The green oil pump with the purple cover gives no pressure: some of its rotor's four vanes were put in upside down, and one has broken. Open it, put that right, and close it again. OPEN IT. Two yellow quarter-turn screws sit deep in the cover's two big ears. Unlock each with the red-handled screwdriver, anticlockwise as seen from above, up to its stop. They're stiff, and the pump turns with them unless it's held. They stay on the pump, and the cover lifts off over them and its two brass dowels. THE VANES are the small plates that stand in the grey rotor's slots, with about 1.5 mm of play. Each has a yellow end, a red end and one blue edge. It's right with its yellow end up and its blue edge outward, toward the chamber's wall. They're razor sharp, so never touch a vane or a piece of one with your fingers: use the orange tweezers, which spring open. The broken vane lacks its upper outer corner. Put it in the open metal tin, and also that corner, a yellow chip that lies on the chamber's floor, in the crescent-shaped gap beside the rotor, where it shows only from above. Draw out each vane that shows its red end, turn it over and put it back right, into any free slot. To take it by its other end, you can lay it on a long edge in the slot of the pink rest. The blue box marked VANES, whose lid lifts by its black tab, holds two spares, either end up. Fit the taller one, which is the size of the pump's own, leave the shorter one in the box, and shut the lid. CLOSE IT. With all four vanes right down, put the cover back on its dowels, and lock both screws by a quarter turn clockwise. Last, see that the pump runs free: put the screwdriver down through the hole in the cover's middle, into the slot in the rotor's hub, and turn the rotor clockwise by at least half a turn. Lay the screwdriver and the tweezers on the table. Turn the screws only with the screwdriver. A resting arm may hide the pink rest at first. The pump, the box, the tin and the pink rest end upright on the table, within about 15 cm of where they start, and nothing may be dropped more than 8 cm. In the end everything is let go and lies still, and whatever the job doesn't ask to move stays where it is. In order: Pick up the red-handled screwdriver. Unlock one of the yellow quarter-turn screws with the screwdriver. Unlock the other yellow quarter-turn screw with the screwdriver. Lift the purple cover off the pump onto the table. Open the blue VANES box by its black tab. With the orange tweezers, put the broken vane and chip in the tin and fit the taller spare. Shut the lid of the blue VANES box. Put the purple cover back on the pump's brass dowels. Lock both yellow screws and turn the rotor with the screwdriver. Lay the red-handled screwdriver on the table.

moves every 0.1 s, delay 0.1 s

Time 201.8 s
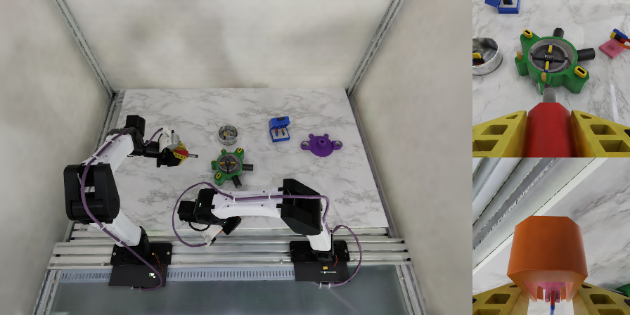C559 R499722318526594523427503569031 L460701370587548514516500401030

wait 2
R501491501
R501483502
R501475502
R502470502
R505473501
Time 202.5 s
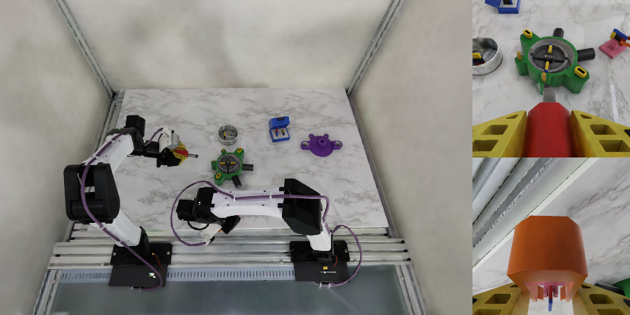C559 R498719318525594523427502569030 L460701370587548514516500401030

R507477501
R507479501
R506479501
R505473502500502501500
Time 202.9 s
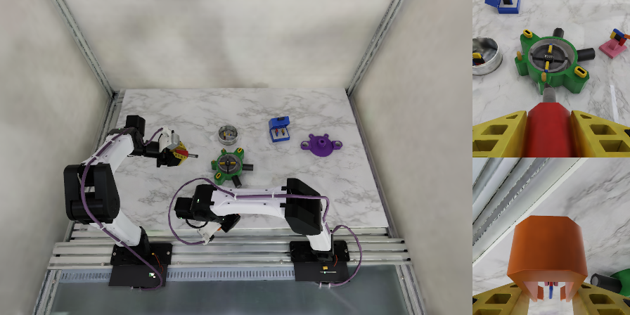C559 R498715318527594523427504569030 L460701370587548514516500401030

R506468503500503502500
R507470506500510504500
R511475509500517506500
R513479510500523507500
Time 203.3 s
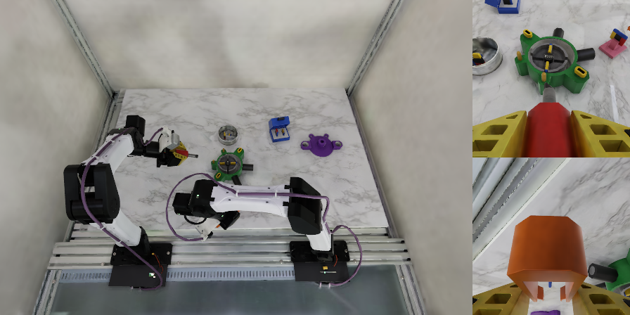C559 R499711320527594522432503573030 L460701370587548514516500401030

R512479510500525508500
R511479509500526510500
R510479509500527511500
R509480509500528511500
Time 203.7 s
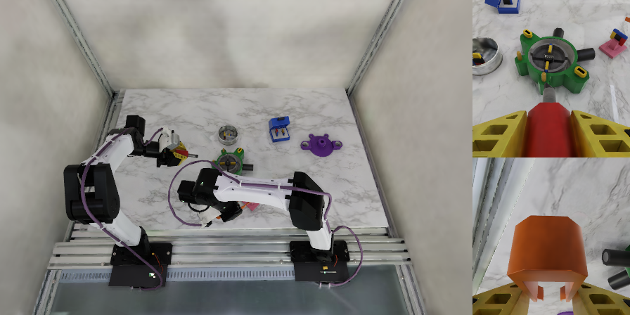C559 R501710324527595515452500588030 L460701370587548514516500401030

R510482509500528510500
R510484508499528509500
R510484508499528509500
R511484508499528508500
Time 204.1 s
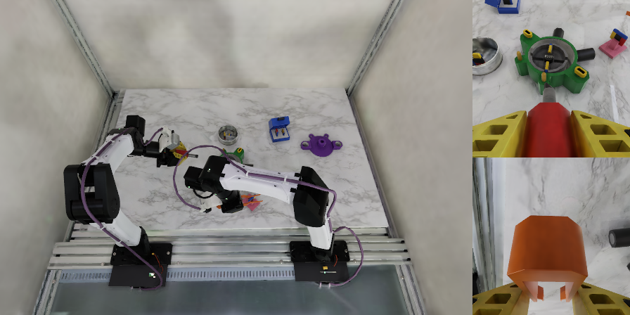C559 R504709329525597508478498598030 L460701370587548514516500401030

R511484507499528507500
R511485506499528507500
R511485506499528507500
R512485506499528507500
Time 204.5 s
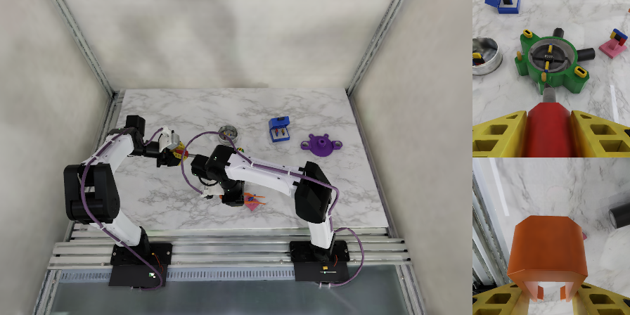C559 R506708333522597500505498600030 L460701370587548514516500401030

R512485506499528507500
R512486506498528506500
R512488505498528504500
R513489504498528504500
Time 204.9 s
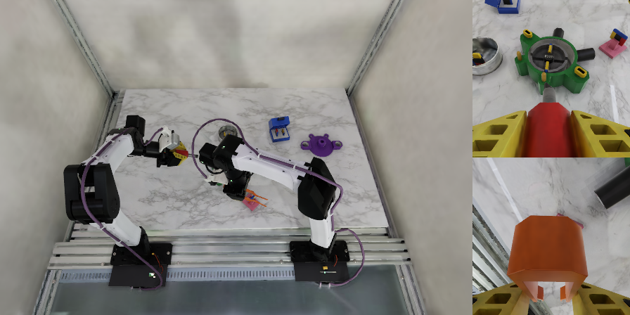C559 R509708337518598494533500595030 L460701370587548514516500401030

R512489504498528504500
R512489504498528505500
R513489504498528505500
R513489503498528505500
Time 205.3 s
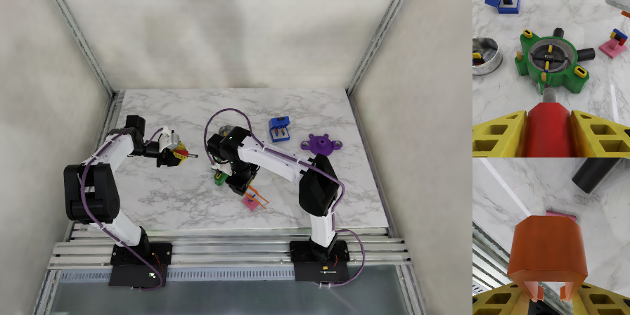C559 R512708341514598487557502582030 L460701370587548514516500401030

R511488504499528505500
R510489504499528505500
R509489505499528506500
R509490505499529506500
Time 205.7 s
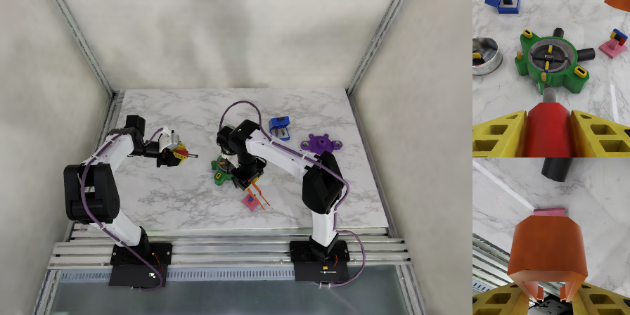C559 R516707343510598482577504563030 L460701370587548514516500401030

R508490506499529506500
R507490507500528506500
R506490508500528506500
R506490508500528506500
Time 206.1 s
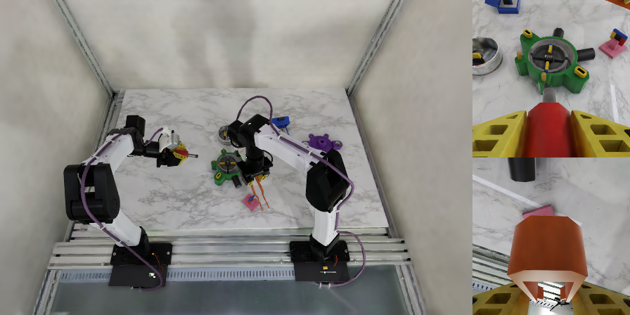C559 R520707346504597477592506539030 L460701370587548514516500401030

R506490508500528507500
R506490508500528507500
R506490509500528506500
R505491509500528506500
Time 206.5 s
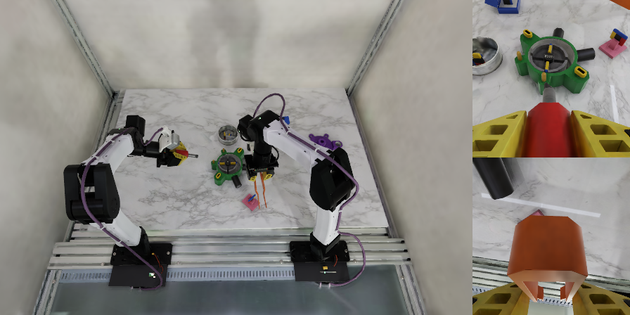C559 R523707349496597474599508512030 L460701370587548514516500401030

R505492509500528506500
R506492508500528506500
R506492509500528506500
R506492510500528506500
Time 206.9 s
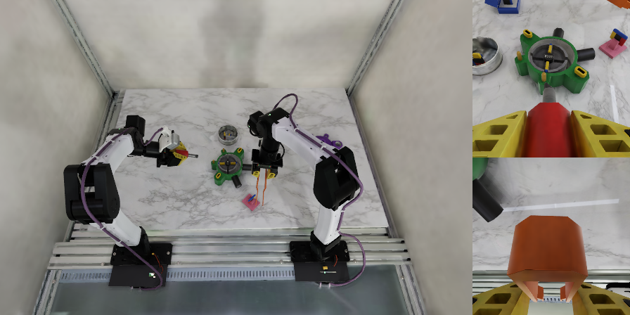C559 R527708352488596473598508484030 L460701370587548514516500401030

R506492510499528506500
R507493510499528506500
R507493510499528506500
R508494510499528506500
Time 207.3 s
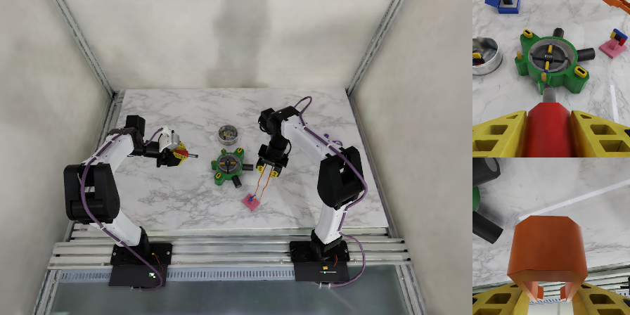C559 R531709355480594473590507457030 L460701370587548514516500401030

R508495511499527506500
R505501509500521505500
R501505507501515505500
R498506505502509505500
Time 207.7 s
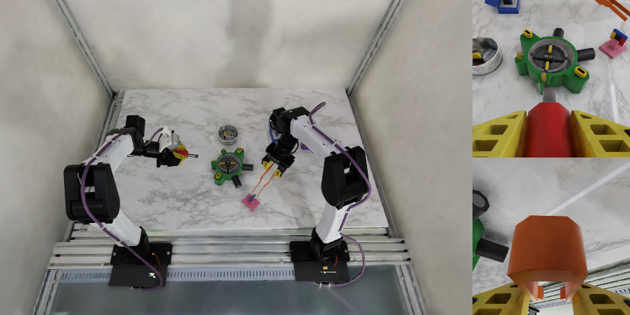C559 R535712357473593474578505438030 L460701370587548514516500401030

R497505505503507505500
R497501505504505504500
R498501504503504503500
R498501504502503503500
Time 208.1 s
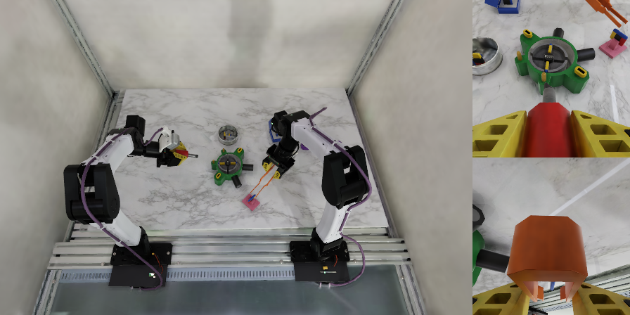C559 R535715358472593475575505434030 L460701370587548514516500401030

R499503503500503503500
R500505502499503502500
R501507501498502502500
R500507501498502502500
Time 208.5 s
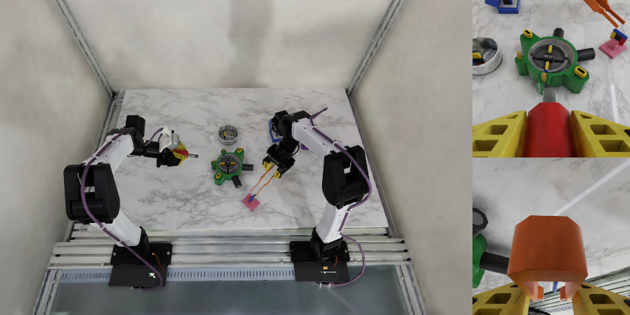C559 R535715359471593475574505433030 L460701370587548514516500401030

R499506500
R499504500
R498503500
R498503500
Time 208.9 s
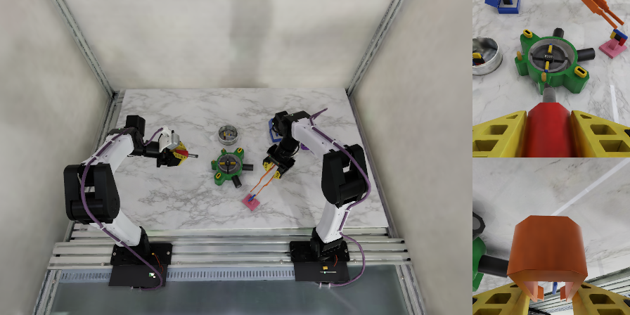C559 R535716359471592474574504433030 L460701370587548514516500401030

R498503500
R499502501
hold
hold
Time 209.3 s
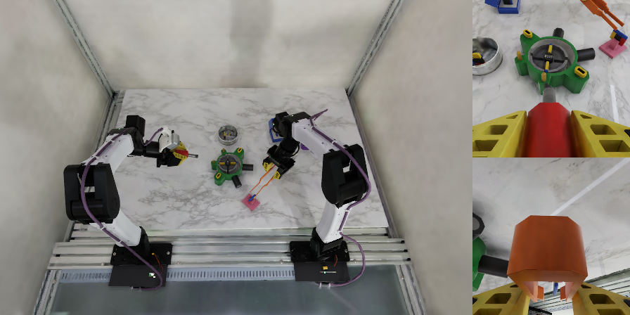C559 R535717359469592474573505432030 L460701370587548514516500401030

hold
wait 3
R503500500499501500500
R505501502499502500500
R507501503499503500500
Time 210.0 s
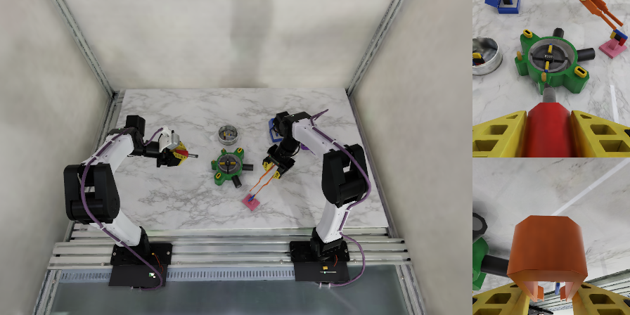C559 R536717359468591475572506431030 L460701370587548514516500401030

R505500501
R503500500
hold
hold
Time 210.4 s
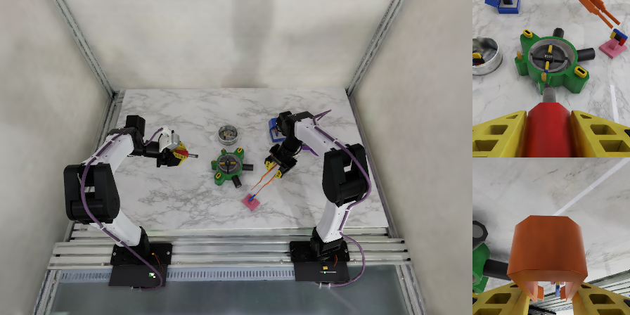C559 R537717360468591475571505430030 L460701370587548514516500401030

R500500499
R501500498
R501500498
hold
R500503499498500500500
R500507499496500499500
R500510499495500499500
